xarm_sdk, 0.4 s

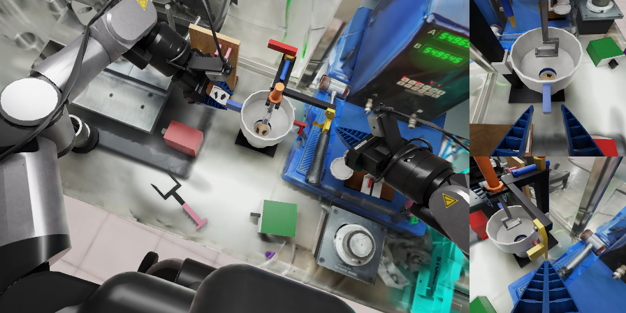R 473 -140 231, 46 64 -61, 81 -59 0, 0. L 482 137 167, -1 -76 -65, -100 1 0, 40. Camera 159 44 882, 26 3 -96, 33 -94 6
right.set_servo_cartesian([472.7, -139.8, 230.7, 179.8, -52.2, 54.3])
right.set_gripper_position(0)
left.set_servo_cartesian([482.3, 136.7, 167.5, 179.8, -49.7, -90.5])
left.set_gripper_position(333)

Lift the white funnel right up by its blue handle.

right.set_servo_cartesian([472.7, -139.8, 230.7, 179.7, -52.2, 54.4])
left.set_servo_cartesian([482.9, 124.3, 157.8, 179.9, -50.2, -90.4])
left.set_gripper_position(248)
